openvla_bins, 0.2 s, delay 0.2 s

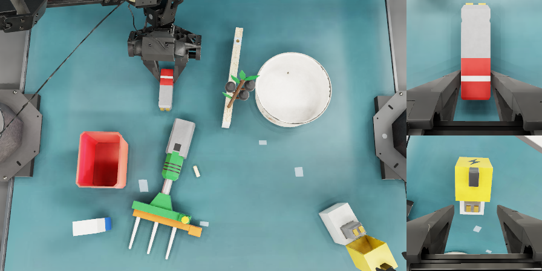R 317 216 576, 0 18 98, -87 48 -9, 46. L -82 -136 810, -5 69 72, -100 -5 -2, 28. Camera 791, 0 -20 -98

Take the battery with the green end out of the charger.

120 117 137 105 141 124 194 128 128 128 128 128 128 62
